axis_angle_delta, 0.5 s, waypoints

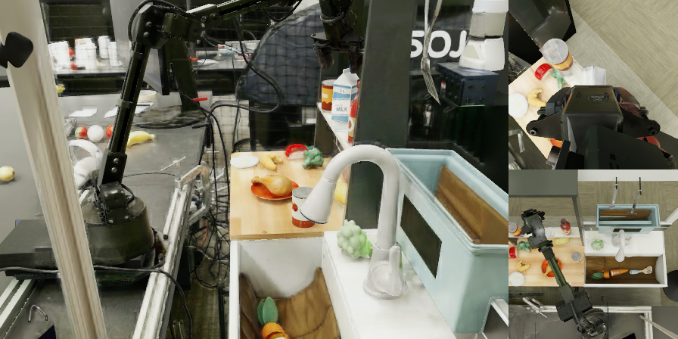R 383 220 394, 29 32 -90, 74 -67 0, 48. Camera 196 -604 549, 3 92 -40, 100 -4 -2

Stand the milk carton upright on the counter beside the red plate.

position: 0.5 0.7 -4.4; rotation: 0.53 -0.09 0.84 0.4; gripper: 4.9
